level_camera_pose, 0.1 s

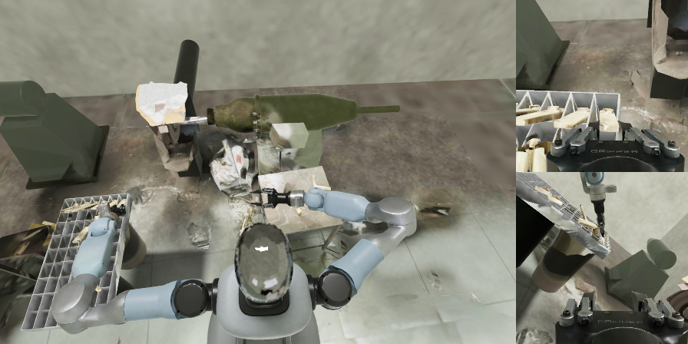R -42 1147 613, -96 24 15, -4 -64 77, 49. L -713 1242 626, -25 66 70, 97 13 23, 25. Camera 1352, -1 83 55, 100 1 0
R490787403404524515496436577049 L322810406475566570597513523025

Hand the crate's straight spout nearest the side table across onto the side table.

R490787403404524516496436577050 L322805405475567570597513522000
